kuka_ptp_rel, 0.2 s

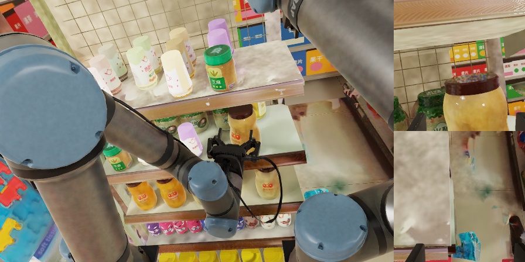R joints -72 -55 -112 -78 82 15, 378 -309 937, 47 -1 -88, 0 -100 2, 88. L joints -136 -102 -141 -111 232 -169, 356 -81 683, 98 -16 10, -15 -98 -13, 88. Camera -287 -150 1231, 75 22 -62, 8 -97 -24

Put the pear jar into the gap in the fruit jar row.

L: PTP_REL {A1 3.16, A2 4.38, A3 2.55, A4 -11.43, A5 5.24, A6 -5.80}
